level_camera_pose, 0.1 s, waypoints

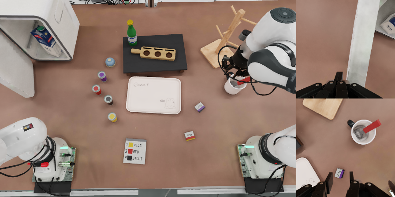R 358 774 408, 0 100 0, 87 0 -49, 36. L -738 655 464, -4 100 0, 92 3 39, 1. Camera 1037, -1 94 35, 100 2 0
R590693352500600500587500451036 L316664366496600500592503539001

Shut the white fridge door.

R590693352500600500588500452036 L329666368500600500588501548000
